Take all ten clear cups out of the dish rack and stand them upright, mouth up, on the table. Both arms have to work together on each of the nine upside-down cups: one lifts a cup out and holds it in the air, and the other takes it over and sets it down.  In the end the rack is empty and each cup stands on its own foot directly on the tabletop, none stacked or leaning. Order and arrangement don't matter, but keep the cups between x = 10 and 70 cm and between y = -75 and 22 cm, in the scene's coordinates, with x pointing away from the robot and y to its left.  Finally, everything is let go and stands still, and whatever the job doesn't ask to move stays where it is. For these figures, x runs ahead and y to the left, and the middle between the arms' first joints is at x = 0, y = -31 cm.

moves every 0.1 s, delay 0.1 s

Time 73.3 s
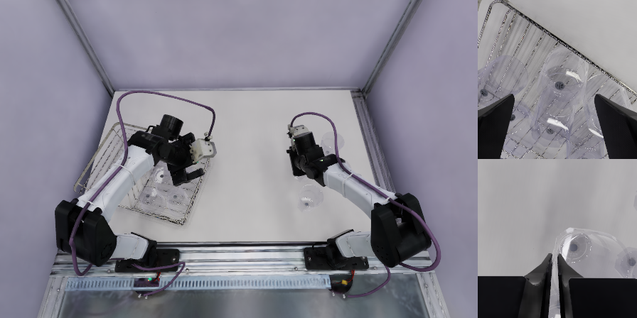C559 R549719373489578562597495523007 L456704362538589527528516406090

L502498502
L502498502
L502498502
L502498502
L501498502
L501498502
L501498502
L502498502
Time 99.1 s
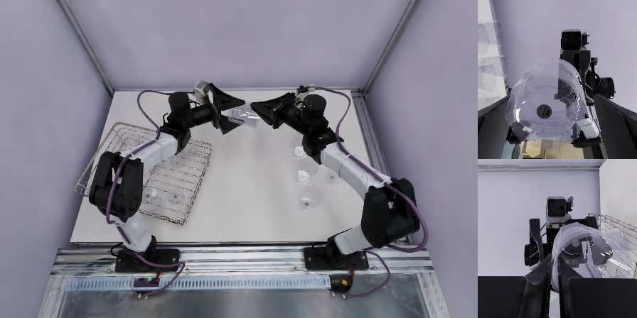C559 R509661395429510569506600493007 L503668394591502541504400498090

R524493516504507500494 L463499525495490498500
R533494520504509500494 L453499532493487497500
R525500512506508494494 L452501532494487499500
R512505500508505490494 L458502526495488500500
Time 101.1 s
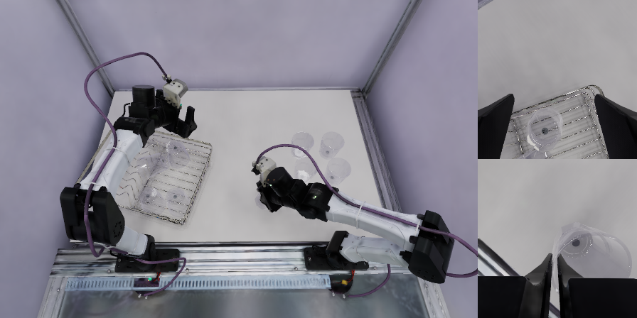C559 R518715338452575545573506568007 L451684397546557568578511439090

R511518506504497489494 L436516448492520546500
R507509507505498494494 L438515443489522545500
R505505507505499497494 L446516445486521539500
R505504507505499497494 L452518448483520533500
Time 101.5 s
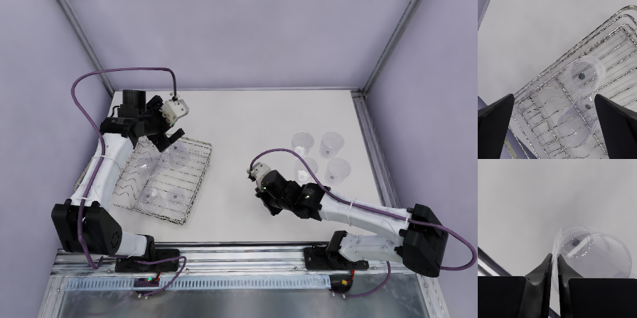C559 R519718338456579543571501570007 L436685386531574560546543423090

R505504507505499497494 L464529460479513523500
R505504507504499498494 L472538470476507514500
R503503506504500498494 L480543479476500506500
R500501505503500500494 L484545485475495502500
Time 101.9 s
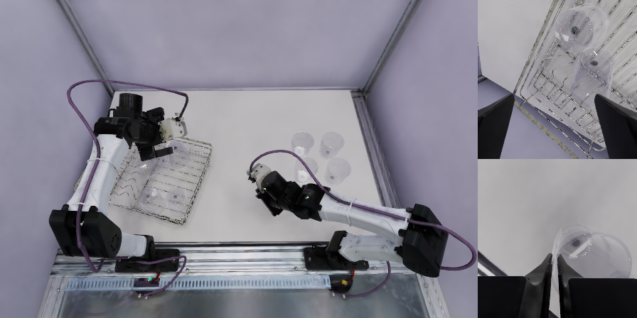C559 R521720338459580544570498571007 L430690380523585547519543412090

R498497506503501501494 L486536485479491499500
R497498504 L488526484483489497500
R498498502 L488515483487488496500
L489511483488488496500
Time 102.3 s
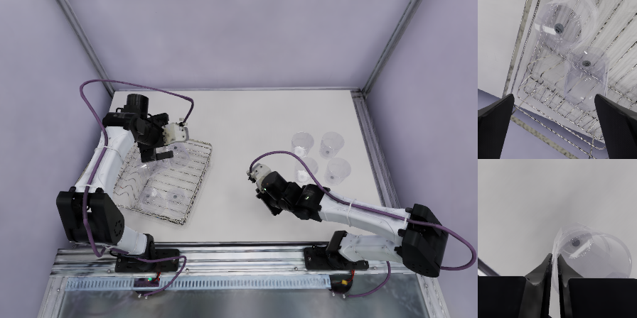C559 R521719339458578546571496571007 L429697381521590539516536408090

L489511483488488496500
L489511482488488496500
L489512482488488496500
L491512483489489496500
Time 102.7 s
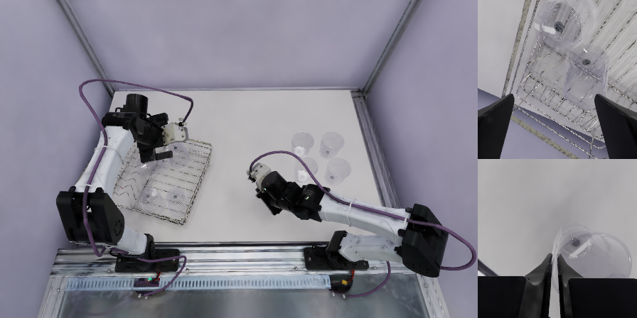C559 R520719340458578546571496571007 L427697380520590537518534408090

L495509486491490496500
L500505489494493497500
L502502493496495497500
L502501497498497498500
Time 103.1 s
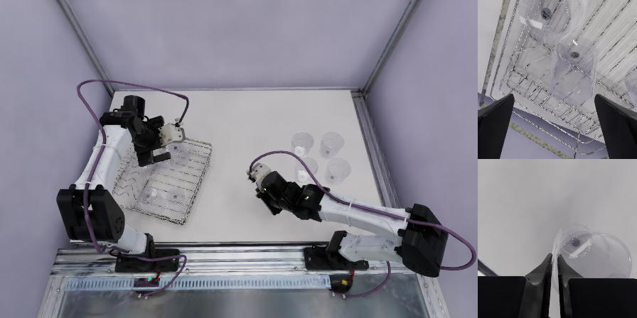C559 R520719340458578546571496571007 L426699376520593532525527407090

hold
hold
L501499502
L501499502
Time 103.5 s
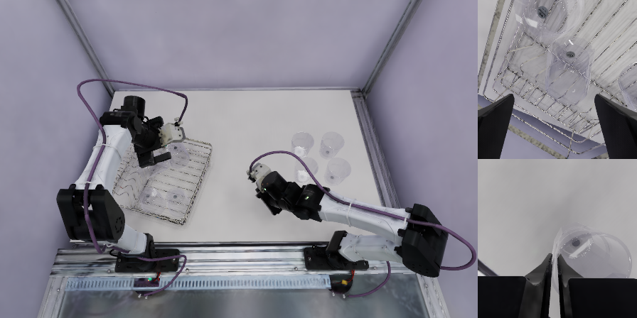C559 R520719340458578546571496571007 L426699376520593531527526407090

L501499502
hold
hold
hold
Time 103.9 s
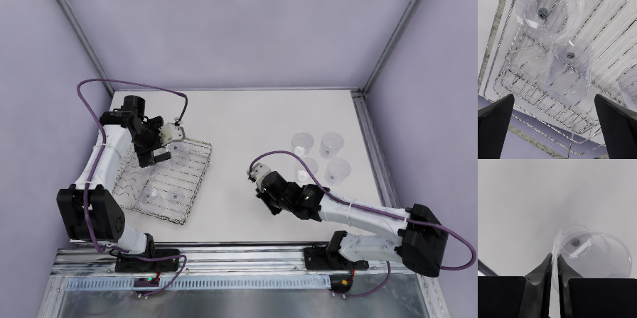C559 R520719339458578546571496570007 L426699376520593531527525407090

R500502500 L500502501
R500503500 L500505501499501500500
R501508499498499497494 L501517502495501500500
R501513498497499496494 L501529503490501500500
R502515498496499495494 L502545503485501501500
R502514498496499495494 L502554501481501501500
R502510498497499497494 L502551499482501501500
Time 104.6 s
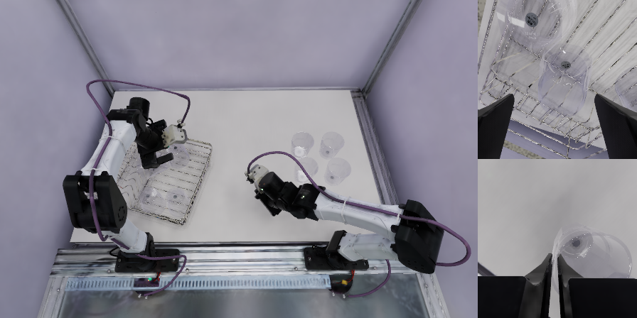C559 R521722339461581544571495571007 L426709377521596520527514405090

R502510498498499497494 L502546497484501501500
R503509497498499497494 L502529497490501501500
R503509497498500497494 L501515498495501501500
R503509497498500498494 L501505499
